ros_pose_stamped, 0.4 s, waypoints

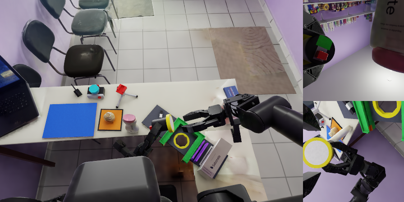R 325 -210 214, -7 91 -41, -73 23 64, 80. L 331 -118 193, 68 -55 49, -39 30 87, 54. Camera 81 -72 919, 45 -2 -89, -4 -100 0
right_pose: {position: {x: 0.3248, y: -0.2095, z: 0.2136}, orientation: {x: -0.352, y: 0.761, z: 0.510, w: 0.190}}
right_gripper: {position: 0.0798}
left_pose: {position: {x: 0.3306, y: -0.1177, z: 0.1932}, orientation: {x: 0.456, y: 0.214, z: 0.375, w: 0.778}}
left_gripper: {position: 0.0539}

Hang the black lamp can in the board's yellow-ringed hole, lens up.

right_pose: {position: {x: 0.3309, y: -0.2057, z: 0.2236}, orientation: {x: -0.329, y: 0.751, z: 0.534, w: 0.206}}
right_gripper: {position: 0.0804}
left_pose: {position: {x: 0.3303, y: -0.1172, z: 0.1928}, orientation: {x: 0.456, y: 0.214, z: 0.375, w: 0.778}}
left_gripper: {position: 0.0134}
